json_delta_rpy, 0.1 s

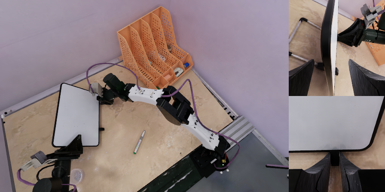R 539 57 19, 37 80 -47, 91 -41 0, 14. L 381 225 118, 93 -37 -5, -27 -75 60, 59. Camera 138 -2 740, 37 -22 -90, -53 -85 -1

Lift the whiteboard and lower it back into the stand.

{"right": {"grip": 0.00}, "left": {"position": {"x": 0.4, "y": -0.3, "z": 0.1}}}
